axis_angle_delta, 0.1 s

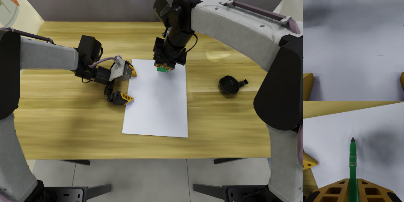R 413 -27 68, 8 24 -97, -18 -95 -25, 7. L 364 80 13, -6 -85 -52, -100 8 -1, 94. Camera 62 14 539, 42 -1 -91, -1 -100 1

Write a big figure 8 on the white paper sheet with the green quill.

right position: 0.0 0.0 -0.6; rotation: 0.65 -0.76 0.00 1.0; gripper: 0.0
left position: -0.6 1.1 -2.1; rotation: 0.92 0.31 0.23 4.4
